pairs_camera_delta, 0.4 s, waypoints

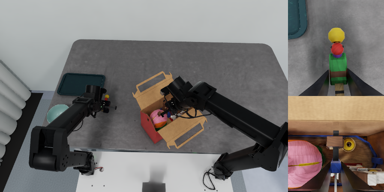R 125 52 795, -22 21 95, 83 -47 29, 12. L -213 53 936, 10 5 99, 98 17 -11, 23. Camera 872, -1 -53 -85

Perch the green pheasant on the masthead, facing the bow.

R: position x=-2 y=+13 z=+27 rotation rx=+1.1 ry=-0.9 rz=+0.3 grip=-12 | L: rotation rx=+0.0 ry=+0.0 rz=+0.0 grip=-12
